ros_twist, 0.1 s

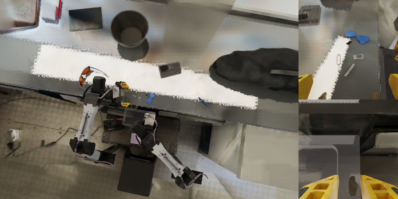R 312 16 187, 56 -1 -83, 4 -100 4, 25. L 429 176 281, 23 -89 -38, -96 -27 5, 94. Camera 276 11 1315, 15 3 -99, 20 -98 0

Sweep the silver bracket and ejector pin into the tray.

right_twist: {linear: {x: 0.029, y: 0.001, z: 0.000}, angular: {x: 0.00, y: 0.00, z: 0.00}}
right_gripper: {position: 0.023}
left_twist: {linear: {x: 0.000, y: 0.000, z: 0.000}, angular: {x: 0.00, y: 0.00, z: 0.00}}
left_gripper: {position: 0.094}
